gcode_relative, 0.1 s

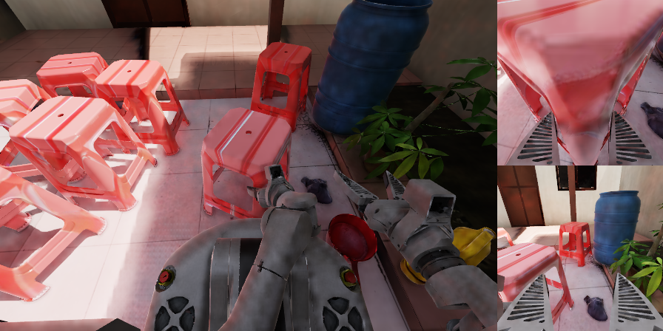R 350 -266 468, 94 0 -33, 0 -100 -2, 119. L 465 -27 244, 68 19 -71, 26 -97 -1, 98. Base. Head 0 50. Camera 40 26 881, 64 0 -77, 0 -100 0

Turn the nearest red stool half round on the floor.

T2 G91 G1 X0.0 Y0.0 Z0.0 A0.0 B0.0 C0.0 S64.7
